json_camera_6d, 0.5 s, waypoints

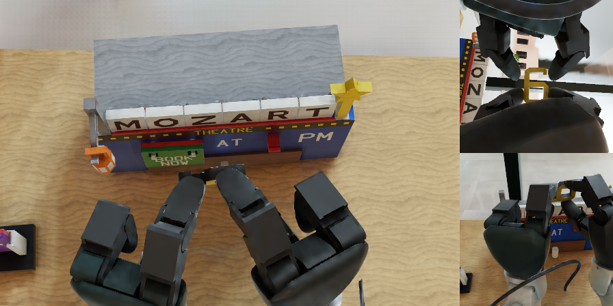R 0 24 568, -67 -73 10, 0 -12 -99, 31, tips -27 59 125, -27 99 124, -58 39 54. L -31 29 569, 41 -91 7, 2 -7 -100, 38, tips 15 56 127, 15 99 125, 46 35 50. Camera 880, 0 -31 -95
{"right": {"position": [0.000, 0.024, 0.568], "rotation": [-0.738, 0.670, -0.081, -0.005, -0.125, -0.992], "gripper": 0.031, "thumb": [-0.027, 0.059, 0.125], "index": [-0.027, 0.099, 0.124], "middle": [-0.058, 0.039, 0.054]}, "left": {"position": [-0.031, 0.029, 0.569], "rotation": [-0.912, -0.410, 0.008, 0.023, -0.070, -0.997], "gripper": 0.038, "thumb": [0.015, 0.056, 0.127], "index": [0.015, 0.099, 0.125], "middle": [0.046, 0.035, 0.050]}}

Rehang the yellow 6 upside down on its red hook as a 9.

{"right": {"position": [0.001, 0.024, 0.573], "rotation": [-0.736, 0.676, -0.043, -0.055, -0.122, -0.991], "gripper": 0.023, "thumb": [-0.027, 0.059, 0.125], "index": [-0.027, 0.099, 0.124], "middle": [-0.058, 0.039, 0.054]}, "left": {"position": [-0.064, 0.066, 0.576], "rotation": [-0.850, -0.480, -0.216, 0.260, -0.026, -0.965], "gripper": 0.053, "thumb": [0.016, 0.051, 0.127], "index": [0.016, 0.102, 0.126], "middle": [0.046, 0.035, 0.050]}}
